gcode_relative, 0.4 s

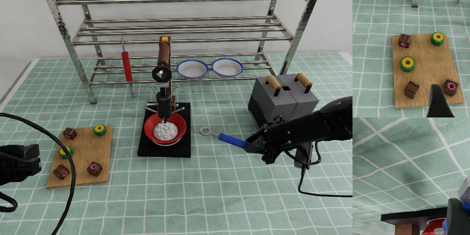R 340 -171 59, 31 54 -78, -87 49 -1, 20. L 228 290 215, 79 -1 -61, -1 -100 0, 34. Camera 0 29 528, 69 -2 -72, -3 -100 -1

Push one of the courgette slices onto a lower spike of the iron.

T1 G91 G1 X29.6 Y42.2 Z24.7 A-4.4 B1.7 C10.3 S0.0
T2 G91 G1 X0.0 Y0.0 Z0.0 A0.0 B0.0 C0.0 S35.2
